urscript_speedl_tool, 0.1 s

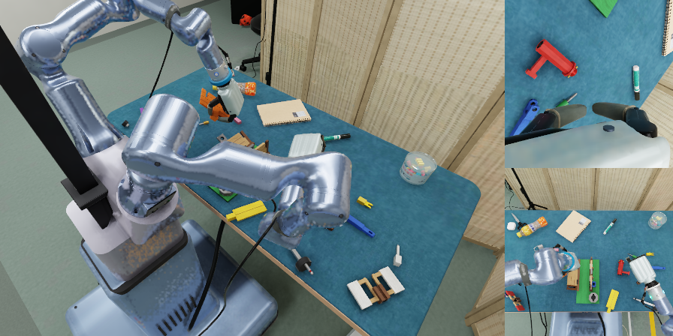R 157 607 606, 23 85 48, 8 -51 86, 6, tips -6 81 130, -4 113 136, -12 86 85, -30 85 81, -49 91 78. L -128 592 785, -69 72 10, 72 69 4, 21, tips -8 72 134, -6 118 141, 5 86 86, 23 87 81, 41 93 79. Camera 780, 0 73 68, 100 0 0

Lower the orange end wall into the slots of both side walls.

speedl(in_tool([0.123, 0.020, -0.024, 0.01, -0.34, -0.66]), a=5) # right
rq_move(218) # right
set_thumb([0.000, 0.000, 0.000]) # right
set_index([0.000, 0.000, 0.000]) # right
set_middle([0.000, 0.000, 0.000]) # right
set_ring([0.000, 0.000, 0.000]) # right
set_little([0.000, 0.000, 0.000]) # right
speedl(in_tool([0.000, 0.000, 0.000, 0.00, 0.00, 0.00]), a=5) # left
rq_move(255) # left
set_thumb([0.000, 0.000, 0.000]) # left
set_index([0.000, 0.000, 0.000]) # left
set_middle([0.000, 0.000, 0.000]) # left
set_ring([0.000, 0.000, 0.000]) # left
set_little([0.000, 0.000, 0.000]) # left
